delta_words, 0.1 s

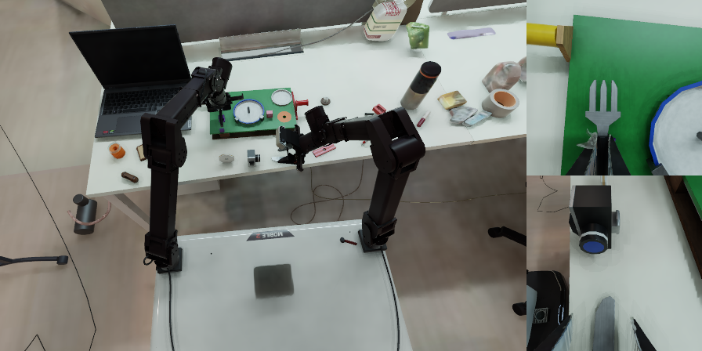R 49 856 523, -75 66 0, 1 1 100, 44. L -170 810 696, -7 92 39, 99 0 16, 9. Camera 886, -1 89 46, 100 2 0

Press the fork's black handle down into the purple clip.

R right 0 open 1 L right 1 up 1 away 9 tipaway 2 cw 4 close 9
